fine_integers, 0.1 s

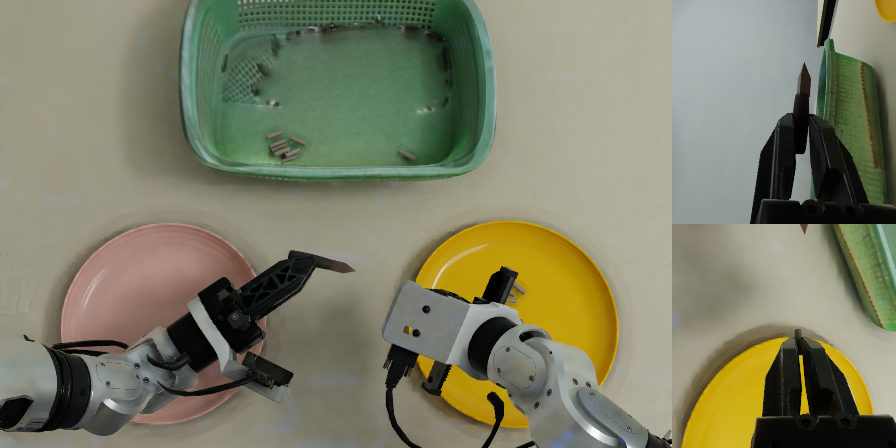R 280 -75 91, 47 52 -71, 88 -27 38, 4. L 294 33 107, 65 -76 9, 11 -3 -99, 11. Camera 81 -18 927, 30 3 -95, 11 -99 0
27978,-7465,9062,-21484,-18293,-11432,381,29417,3295,10691,-5712,17189,-18355,1078

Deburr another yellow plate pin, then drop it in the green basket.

28508,-3880,11329,-20263,-20504,-12948,0,29435,3316,10706,-5710,17172,-18361,0
